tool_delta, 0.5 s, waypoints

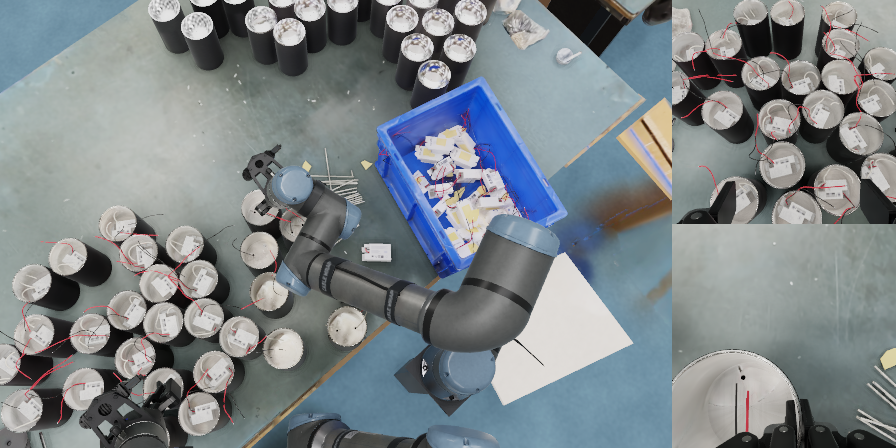R -154 1316 456, -23 94 24, 71 -1 70, 6. L -349 1048 -27, -33 88 34, 74 2 67, 88. Camera 1482, 0 96 28, 100 0 0

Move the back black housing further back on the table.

R633523541500501500494
